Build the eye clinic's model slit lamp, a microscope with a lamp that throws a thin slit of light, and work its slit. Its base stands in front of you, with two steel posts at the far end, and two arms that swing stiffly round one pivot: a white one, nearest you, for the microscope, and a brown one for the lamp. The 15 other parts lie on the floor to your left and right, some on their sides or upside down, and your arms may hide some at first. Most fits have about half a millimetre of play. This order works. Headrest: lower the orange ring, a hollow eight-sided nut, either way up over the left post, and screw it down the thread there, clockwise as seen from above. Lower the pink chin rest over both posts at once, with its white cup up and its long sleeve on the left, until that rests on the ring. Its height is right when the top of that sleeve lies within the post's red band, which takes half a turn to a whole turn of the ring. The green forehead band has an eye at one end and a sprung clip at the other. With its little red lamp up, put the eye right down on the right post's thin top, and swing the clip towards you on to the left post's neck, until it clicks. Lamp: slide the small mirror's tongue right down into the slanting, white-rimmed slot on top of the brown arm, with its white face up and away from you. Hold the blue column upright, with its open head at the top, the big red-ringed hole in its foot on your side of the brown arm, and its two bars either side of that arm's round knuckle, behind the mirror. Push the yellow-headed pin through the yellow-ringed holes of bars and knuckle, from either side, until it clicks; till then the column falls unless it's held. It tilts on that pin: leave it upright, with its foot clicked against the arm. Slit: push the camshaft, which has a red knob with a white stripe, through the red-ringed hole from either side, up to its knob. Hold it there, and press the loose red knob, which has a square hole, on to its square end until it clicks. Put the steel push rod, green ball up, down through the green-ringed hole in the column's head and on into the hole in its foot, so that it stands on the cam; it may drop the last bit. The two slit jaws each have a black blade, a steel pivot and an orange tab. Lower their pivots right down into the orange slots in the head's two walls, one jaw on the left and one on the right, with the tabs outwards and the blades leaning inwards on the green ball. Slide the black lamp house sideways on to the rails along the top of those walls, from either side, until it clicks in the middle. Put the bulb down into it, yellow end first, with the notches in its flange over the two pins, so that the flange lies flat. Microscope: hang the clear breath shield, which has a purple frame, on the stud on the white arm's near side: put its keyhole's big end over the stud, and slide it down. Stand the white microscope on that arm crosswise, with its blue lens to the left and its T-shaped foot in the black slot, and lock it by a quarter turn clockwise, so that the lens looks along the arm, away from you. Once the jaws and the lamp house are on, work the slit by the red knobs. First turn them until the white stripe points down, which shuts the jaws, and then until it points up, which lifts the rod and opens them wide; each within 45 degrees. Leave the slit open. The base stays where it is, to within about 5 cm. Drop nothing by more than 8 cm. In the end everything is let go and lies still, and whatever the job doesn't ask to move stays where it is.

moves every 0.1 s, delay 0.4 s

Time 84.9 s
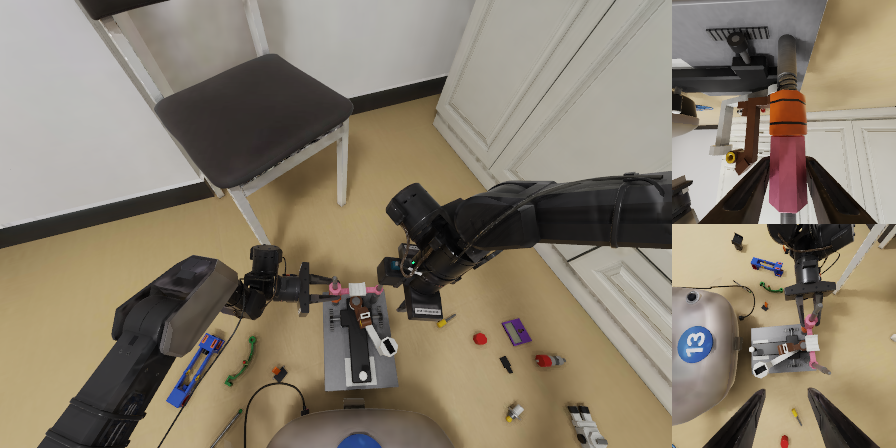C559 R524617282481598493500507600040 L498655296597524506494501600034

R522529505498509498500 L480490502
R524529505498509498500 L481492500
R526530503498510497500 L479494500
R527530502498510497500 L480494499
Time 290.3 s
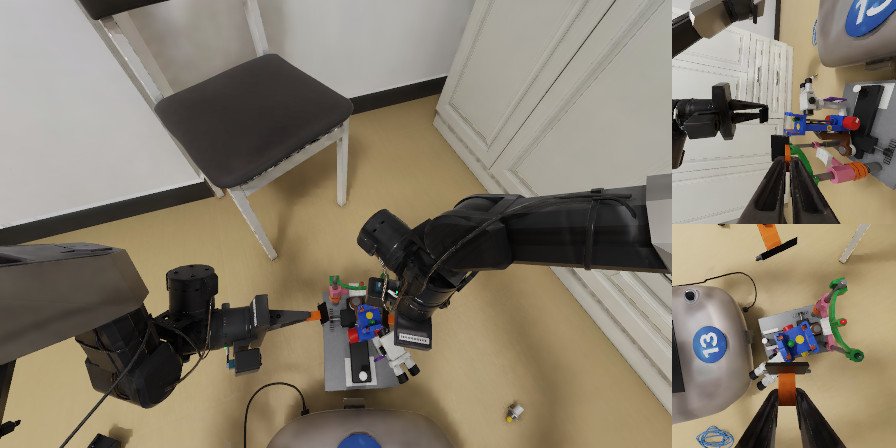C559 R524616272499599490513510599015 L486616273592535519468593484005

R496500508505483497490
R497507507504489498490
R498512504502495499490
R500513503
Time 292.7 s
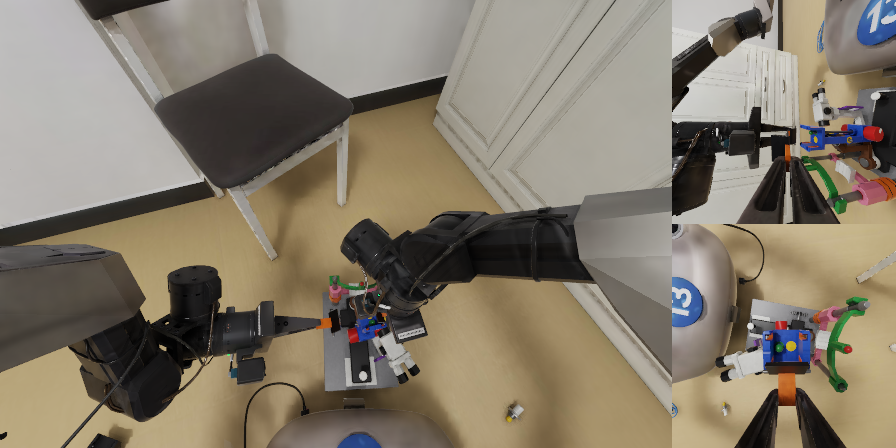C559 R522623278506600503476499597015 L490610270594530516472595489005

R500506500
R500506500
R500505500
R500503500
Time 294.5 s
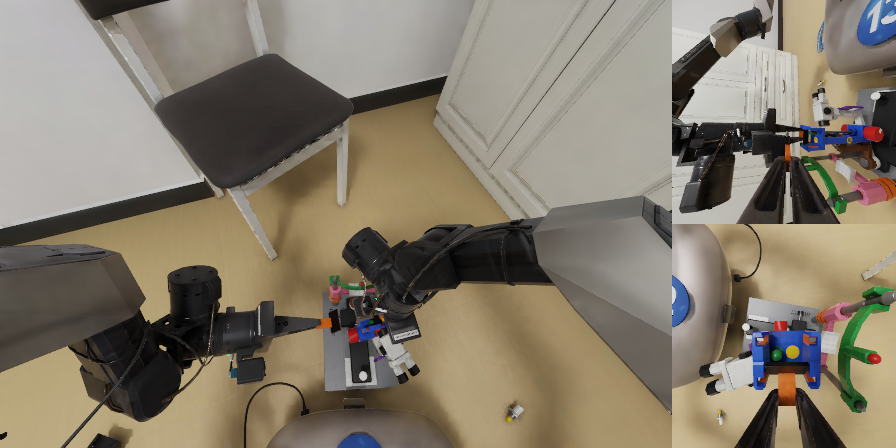C559 R522631278505600502477499597015 L490610270594530516472595489004

hold
R500501500500500500514
R500501500500500500509
R498490500500499500506 L509507507502499503496
R496477500 L518513515504498506496
R494469500 L530511511503499503496
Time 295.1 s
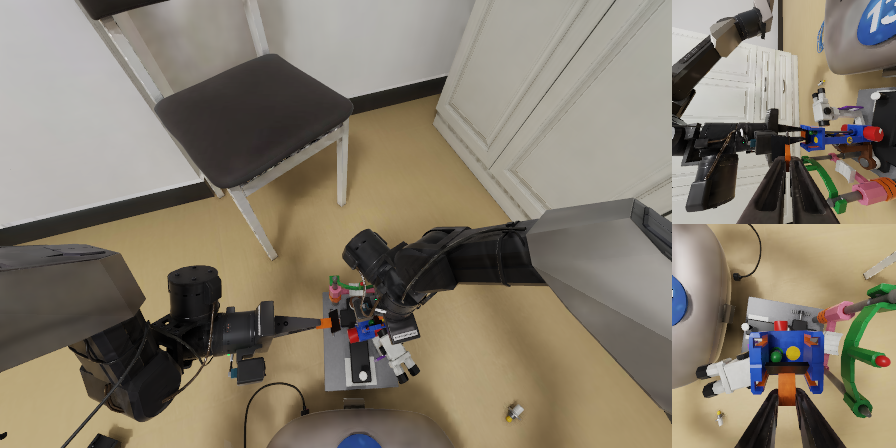C559 R522632278505600502477499597016 L490610270594530516472595489004

R493468503503500501500 L534507504501500500496
R493471502 L532506499500501499496
R495479500 L521505500
R496482501 L510511499
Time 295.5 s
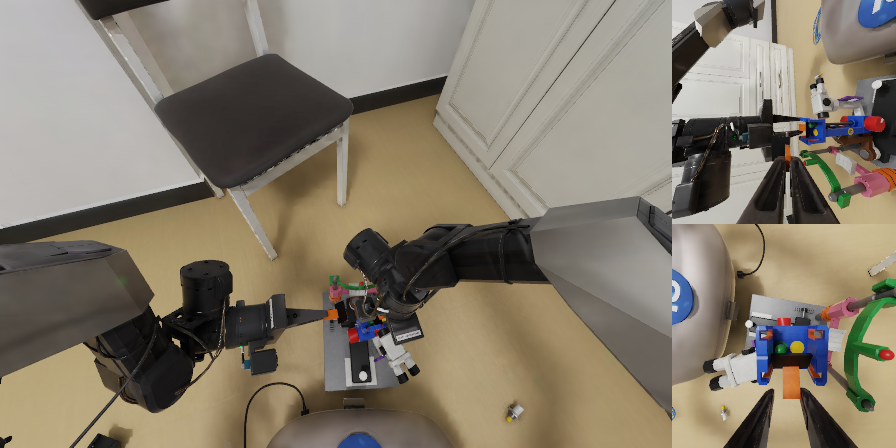C559 R523630278507600500476502597024 L494612274592534520467594492004

R497483500 L503516499
R497483500 L501518498
R496485500500500502500 L500516498
R496487500 L500513499
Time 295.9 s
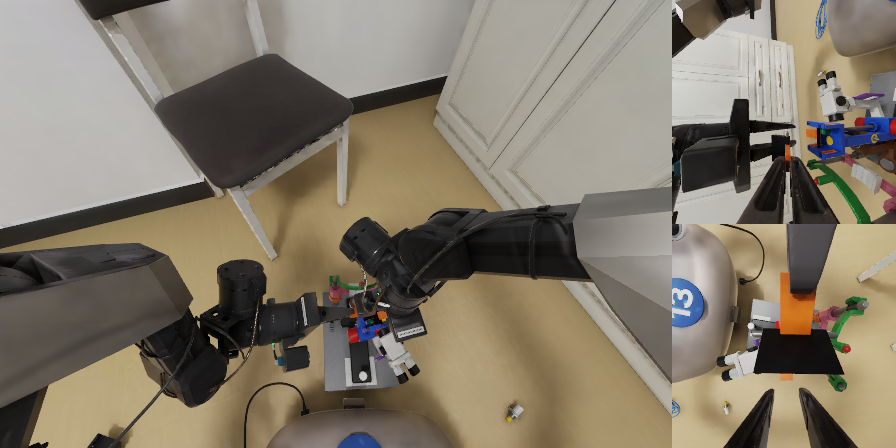C559 R522622278507600502476500597024 L504614275592533520468594493004

R497488500 L500511499
R497489500 L500509500
R497492500 L500509500
R497494500 L500509500500500499496
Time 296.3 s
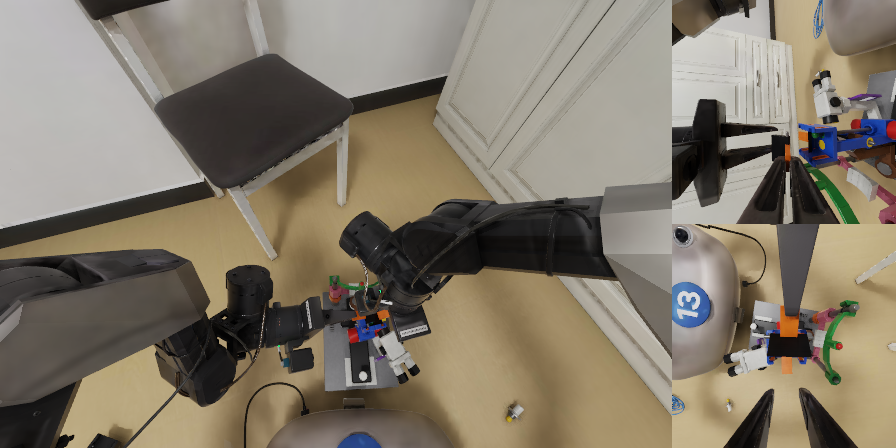C559 R522618278507600502477500597024 L505618274592533519468594493004

R497495500 L500508499
R497495500 L499507499
R497495499 L499504500
R498496500 L499502501
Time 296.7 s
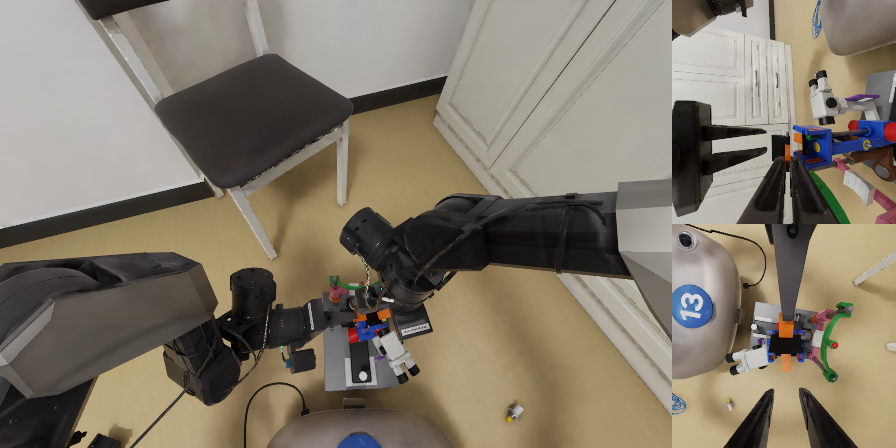C559 R522617278506600502477500597024 L506621274593533519468595493004

R499497500 L499502501
L499502500
hold
hold
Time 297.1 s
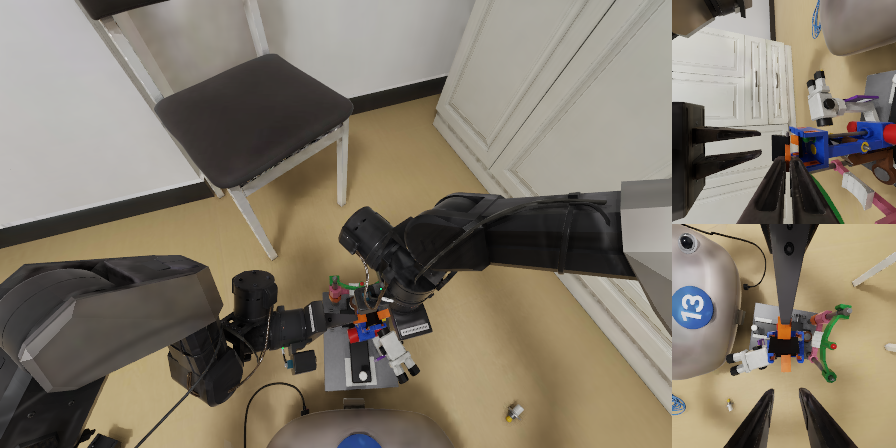C559 R521616278506600502477500597024 L506622274593532519469595493004

hold
hold
L499502500500499500496
L498504499500497500496
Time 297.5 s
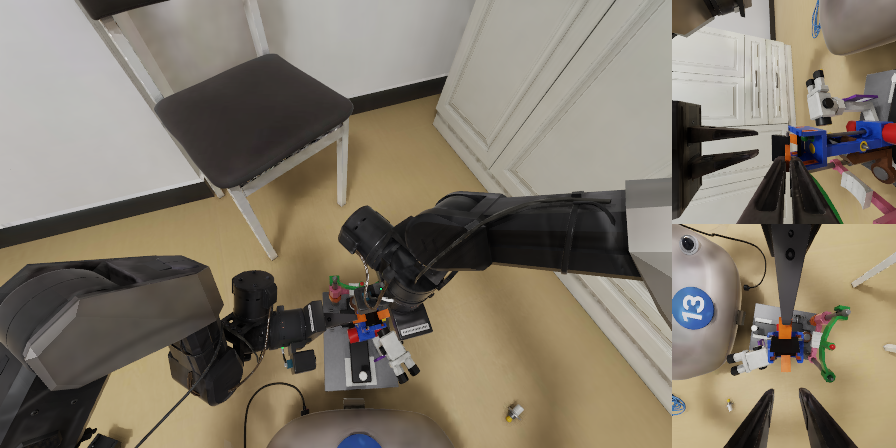C559 R521615278506600502476499597024 L506623274593532519469595493004

L498505498
L499506497500498500496
L500505499
L500505499
L500506499
L500506499
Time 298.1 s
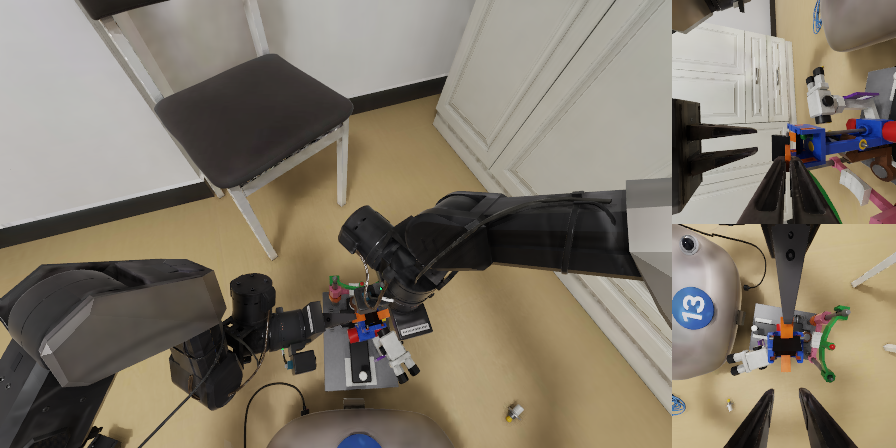C559 R521615278506600502476499597024 L505623274592531522470595493004

L500506500
L500506500
L500504500
L500502500
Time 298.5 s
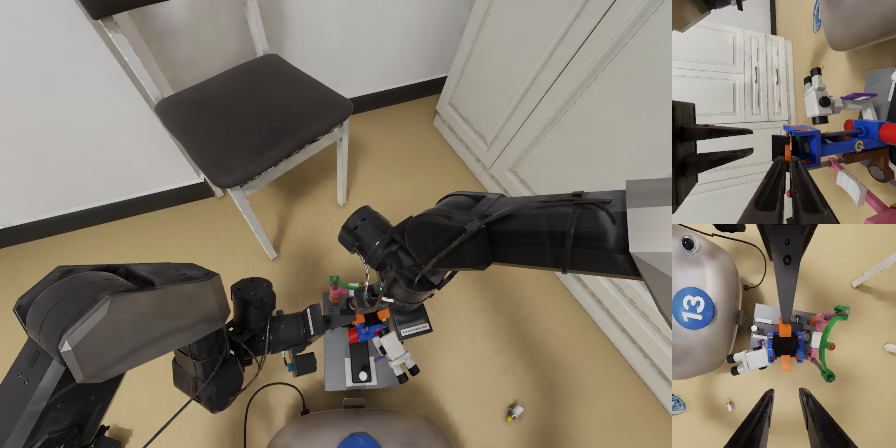C559 R521615278506600502476499597024 L505625274592531523470595492004

hold
hold
L500502500501501500496
L500504500
